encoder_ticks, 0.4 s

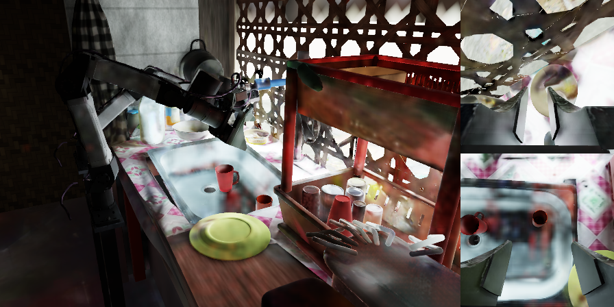R joints -20 79 58 -10 -16 -10, 395 -310 185, 86 -2 -51, -2 -100 0, 87. L joints -17 141 116 6 -13 35, 674 69 132, 95 -5 -31, -24 -76 -60, 28. Camera -86 -1213 550, 42 83 -37, 89 -45 0
1820,2952,2704,1931,1863,1936,87,1857,3652,3372,2117,1902,2446,28

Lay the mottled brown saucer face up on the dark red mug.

1820,2952,2704,1931,1863,1936,87,1842,3561,3304,1997,1887,2652,27
